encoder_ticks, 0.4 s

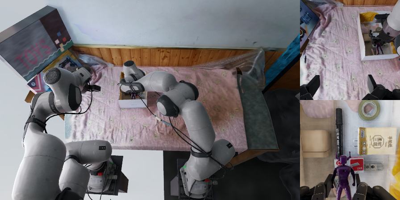R joints 35 48 6 -81 -5 128 36, 563 154 68, 0 -1 -100, 9 -100 1, 46. L joints 7 -63 5 -162 -3 127 10, 351 356 398, 47 -3 -88, 0 -100 4, 89. Camera -194 -16 1157, 55 2 -84, 5 -100 1
2443,2589,2117,1124,1986,3503,2458,46,2131,1336,2101,201,2014,3493,2164,89

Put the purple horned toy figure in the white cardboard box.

2445,2605,2115,1128,1983,3518,2460,6,2131,1336,2101,201,2014,3493,2164,89
